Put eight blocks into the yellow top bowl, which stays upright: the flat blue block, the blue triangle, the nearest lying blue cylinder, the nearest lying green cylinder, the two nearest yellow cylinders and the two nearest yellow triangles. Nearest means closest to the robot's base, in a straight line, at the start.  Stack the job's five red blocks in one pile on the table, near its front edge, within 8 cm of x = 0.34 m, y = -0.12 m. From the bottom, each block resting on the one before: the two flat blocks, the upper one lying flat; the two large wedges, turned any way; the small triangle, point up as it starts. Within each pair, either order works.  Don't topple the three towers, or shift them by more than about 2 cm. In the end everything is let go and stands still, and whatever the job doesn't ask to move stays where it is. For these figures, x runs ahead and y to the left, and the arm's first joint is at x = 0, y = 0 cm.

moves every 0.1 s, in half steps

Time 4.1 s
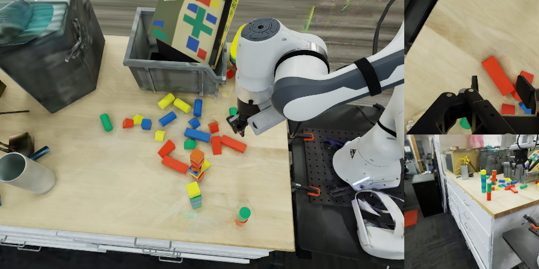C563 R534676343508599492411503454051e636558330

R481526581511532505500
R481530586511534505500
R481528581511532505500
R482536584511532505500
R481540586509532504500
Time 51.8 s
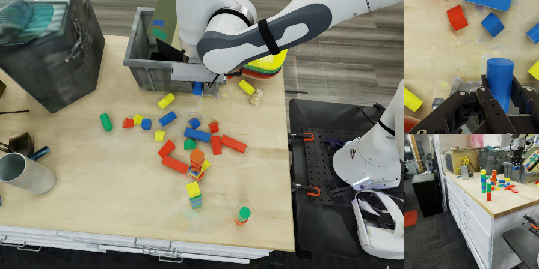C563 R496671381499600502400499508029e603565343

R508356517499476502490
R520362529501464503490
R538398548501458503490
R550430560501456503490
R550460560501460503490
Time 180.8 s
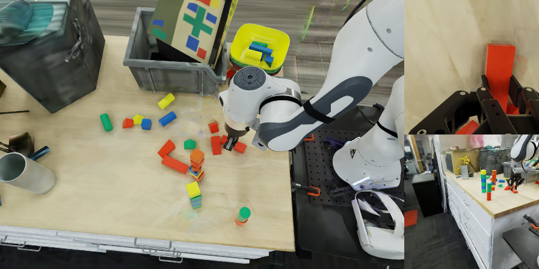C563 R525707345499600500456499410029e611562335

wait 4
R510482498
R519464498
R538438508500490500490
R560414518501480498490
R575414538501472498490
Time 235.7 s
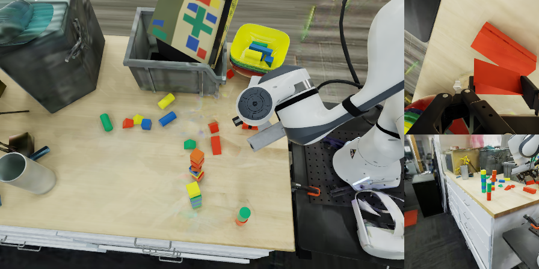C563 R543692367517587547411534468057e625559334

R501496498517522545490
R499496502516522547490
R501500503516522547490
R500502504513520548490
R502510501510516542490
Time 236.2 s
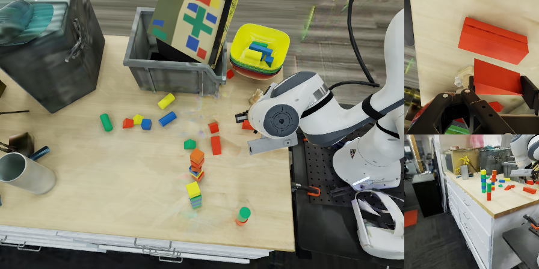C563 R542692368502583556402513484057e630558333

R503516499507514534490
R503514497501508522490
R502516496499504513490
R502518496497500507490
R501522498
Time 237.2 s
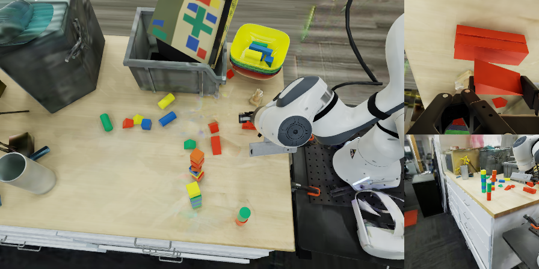C563 R543694368493579561400499491057e630558332

R498516495
R498516495
R498516495
R497516497
R497516497
R499514497
R499512497
R499510497
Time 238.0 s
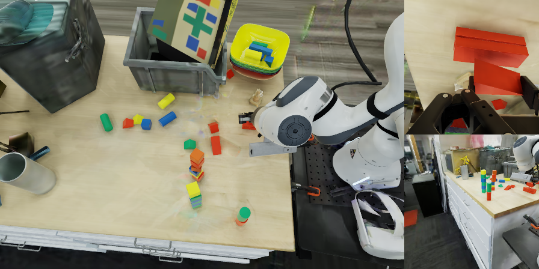C563 R543695368493580560400498490057e630558332

R499510497
R499510497
R499510497
R499510497
R499510497
R499508497
R499506497
hold
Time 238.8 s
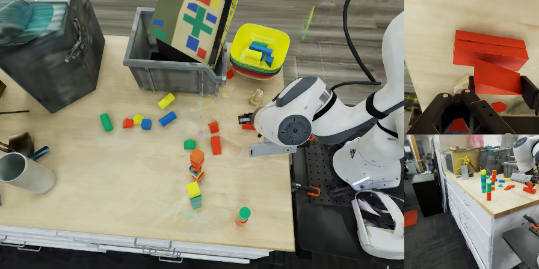C563 R543696368493580559401498490057e629558332

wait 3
R500504500
R500510500
R500514500
R500514500
R500510500
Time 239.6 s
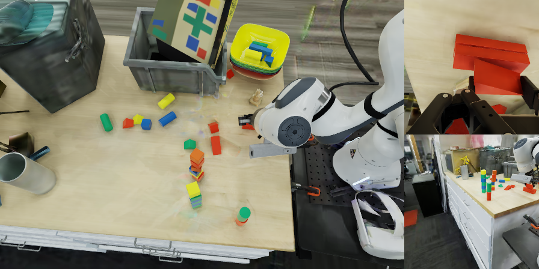C563 R543698368493581559401499489057e627559332

R497506501
R497502501500500500523
R497500501500500500523
R497500501500500500523
R497500501500500500516
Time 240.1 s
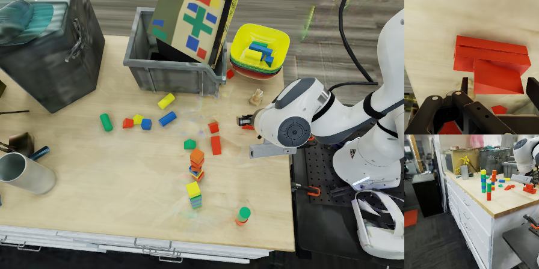C563 R543698368493581559401499489076e627559332

R497500501500500500508
hold
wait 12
R501482494
R501462487
R497434477494500499500
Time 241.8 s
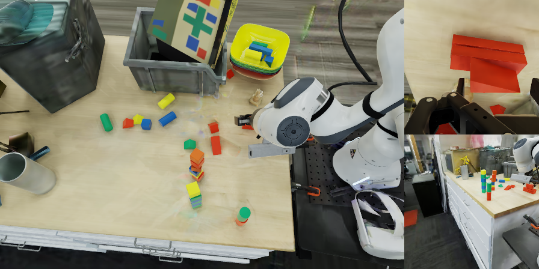C563 R542697367492581558401498490080e628559332

R496410465486500496500
R481406460474500495471
R467414456464498492471
R457440459455498493474
R451462462451496491483
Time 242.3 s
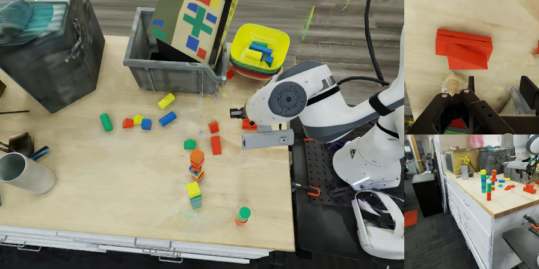C563 R534684361493591542401497490055e636558332

R448484465449496488492
R442496463447496487500
R438508463446496489500
R434514461446494489500
R432520460447494487500
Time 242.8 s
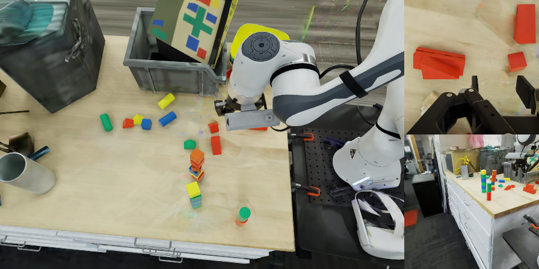C563 R523683358496599511401497490051e629559336

R431522458447494487500
R449516462461494489500
R457522460465494491500
R464524457467494491500
R470522455467494491500
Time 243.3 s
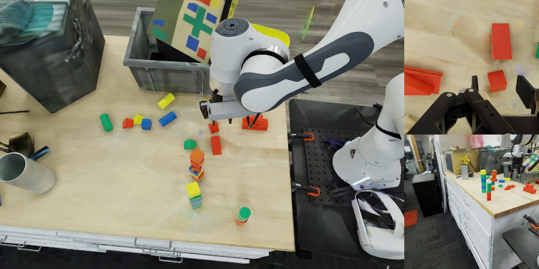C563 R515687355499600491401498489051e615561337

R473520459471496491500
R481510465479496493500
R489508466483496494500
R495508467485496495500
R498508466484496497500
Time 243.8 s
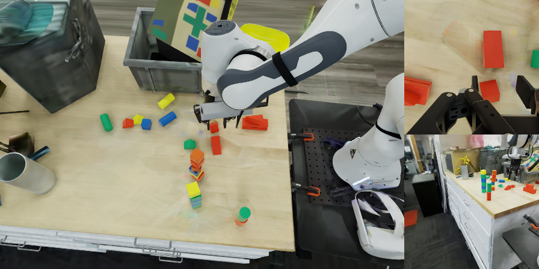C563 R511691353501598482401499488051e607563337

R500508467484496497500
R500508467484496497500
R499508469484498497500
R500502471486498496500
R501498474488498497500
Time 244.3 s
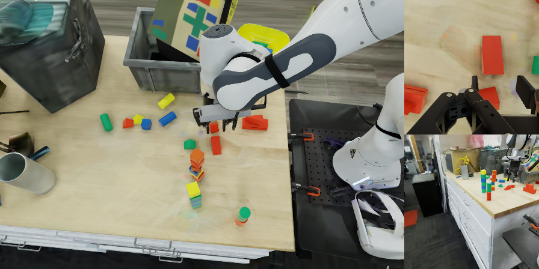C563 R510694351502598478401499488051e604564337

R502492477488498497500
R503490475488498497500
R504488476490498498500
R504490476490498498500
R504490476490498498500
R504490476490498498500
R504490476490498498500
R504490476490498498500
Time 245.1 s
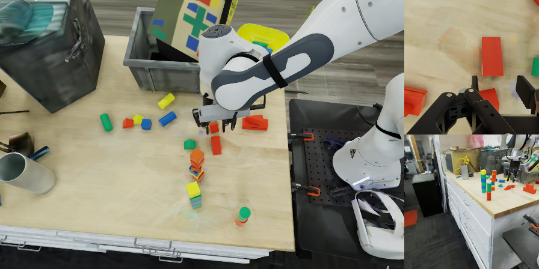C563 R510694351502597476401499488051e604564337

R503490479492498499500
R502492486494498499500
R502494490
R502496495
R502498496
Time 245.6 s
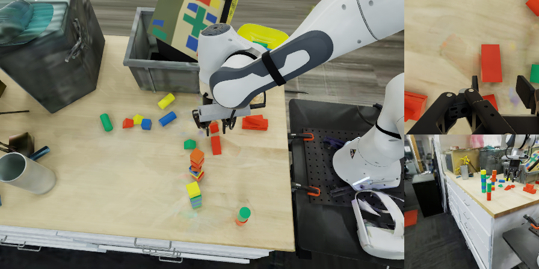C563 R510694349503596473401499487051e604564337

R502498496
hold
hold
hold
hold
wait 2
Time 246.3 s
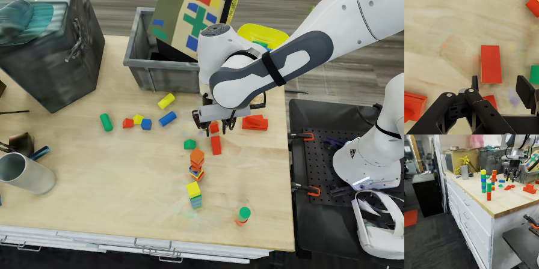C563 R510694348503596473401499487051e604564336

hold
R502514495
R502528490
R503542488
R503552488
R501552492
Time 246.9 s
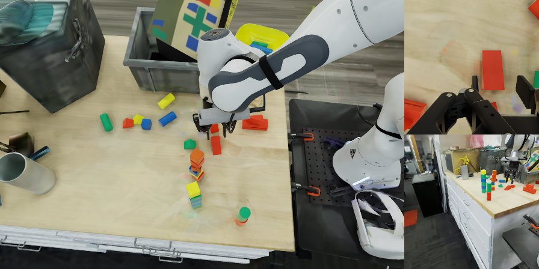C563 R511696347504596472401500487051e602565336

R498548495
R498542495
R498538495
R498534495
R497530497
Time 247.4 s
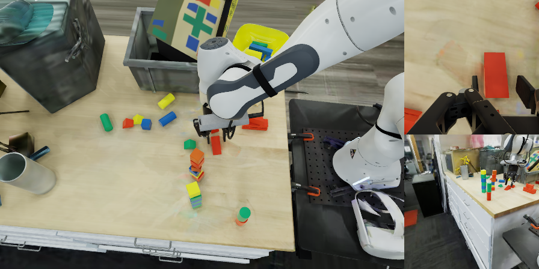C563 R511702345505596472401501487051e599566335

R497528497
R497530497
R497526497
R499522497
R498518499
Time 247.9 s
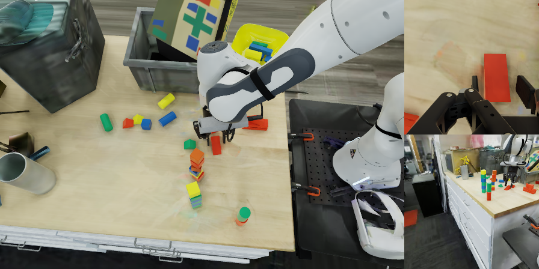C563 R511704345505596472401501487051e597567335

R498516499
R498514499
R498514499
R498514499
R498514499
R498514499
R500514500503498503494
R502510501502498501494
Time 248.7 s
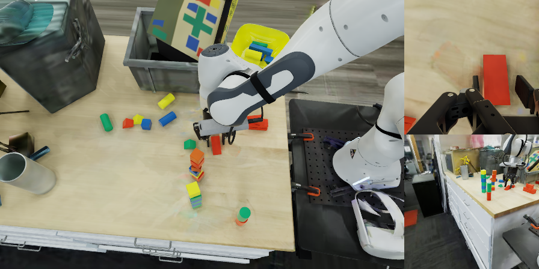C563 R511705344503596473401500487049e597567335

R501504503
R500500504
R499500506
R499500506
R499500506
R499500506
R499498506
R499500506
R500500504500500500460
R499500502500500500460
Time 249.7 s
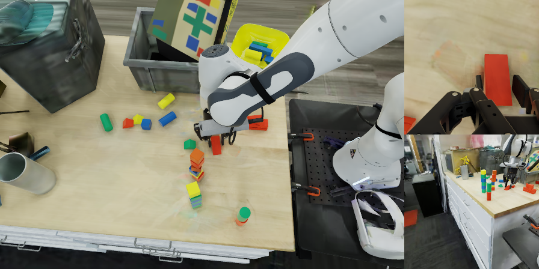C563 R511706345504596473401500486037e597567335

R499500502500500500460
R499498502500500500468
R499500502500500500471
R499500502500500500471
R499500502500500500471
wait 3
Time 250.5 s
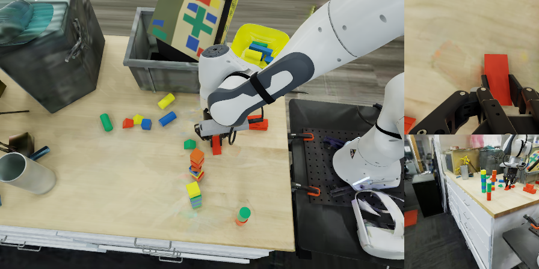C563 R511706344503596473401500486029e597567335

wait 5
R499480502
R499460502
R514430508
R530404516
R567388531
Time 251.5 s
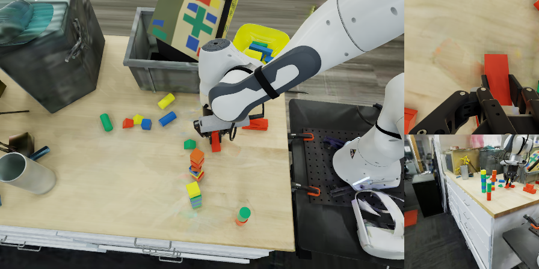C563 R510700346502596473401498485029e601565336

R601382544
R620398546
R624416541
R621432533
R594454516
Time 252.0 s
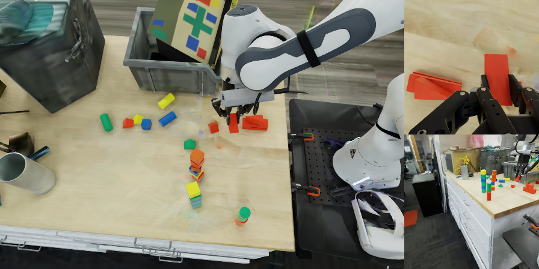C563 R525685356502596473401498486029e620560338

R591462517
R596468522500504496490
R594470525
R595484528
R588494525
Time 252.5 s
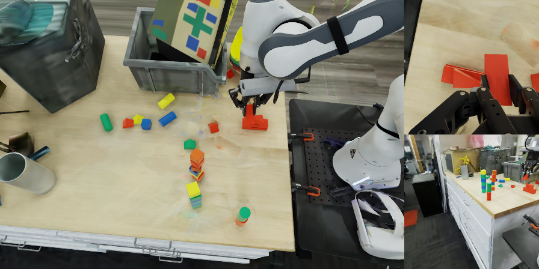C563 R536682361502596474401499487029e632559339

R579504519
R559516509
R543522502
R529524500
R520524500
